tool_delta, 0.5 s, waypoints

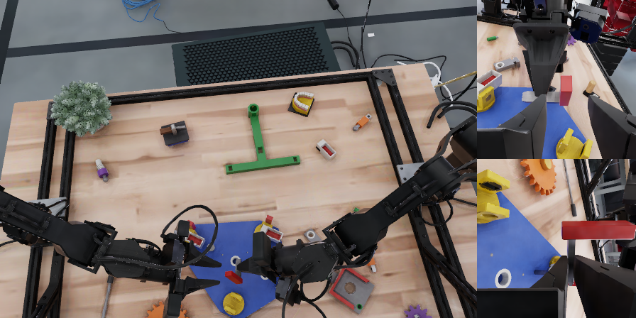R -3 767 105, -90 43 -7, -44 -87 22, 5. L -59 730 87, 94 33 -9, -1 -24 -97, 29. Camera 884, -1 91 41, 100 2 0

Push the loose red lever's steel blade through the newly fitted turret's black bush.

R500500500500500500495 L500502526500501501499
